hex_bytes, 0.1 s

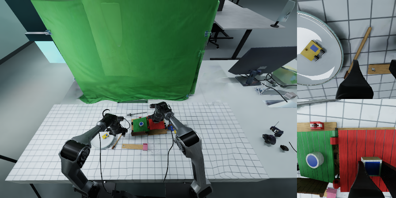R 50 807 481, -9 99 15, 99 7 12, 30. L -221 833 379, 5 100 -1, 100 -5 -8, 60. Camera 899, -1 76 65, 100 1 0

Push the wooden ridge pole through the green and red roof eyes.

800800800800800800FFF7CD7DC8088127FC891659
